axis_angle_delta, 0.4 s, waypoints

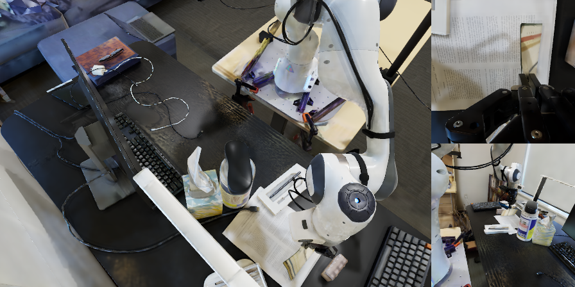R 558 398 118, 0 0 -100, 3 100 0, 7. Camera 860 320 951, -40 -35 -85, -66 75 0

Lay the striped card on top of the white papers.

position: -0.2 -5.0 -5.0; rotation: -0.19 0.19 0.96 1.6; gripper: 0.0
